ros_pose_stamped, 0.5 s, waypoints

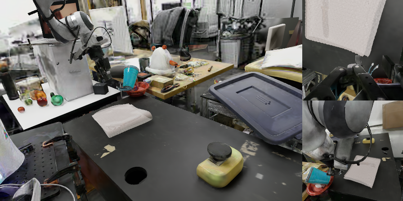R 472 312 171, 15 -43 -89, -21 87 -45, 39. Camera 224 -651 477, 41 81 -43, 87 -49 -9
pose: {position: {x: 0.4719, y: 0.3116, z: 0.1706}, orientation: {x: -0.122, y: 0.965, z: -0.229, w: 0.047}}
gripper: {position: 0.0395}

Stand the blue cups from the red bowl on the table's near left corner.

pose: {position: {x: 0.6327, y: 0.3682, z: 0.2247}, orientation: {x: -0.291, y: 0.956, z: -0.015, w: 0.034}}
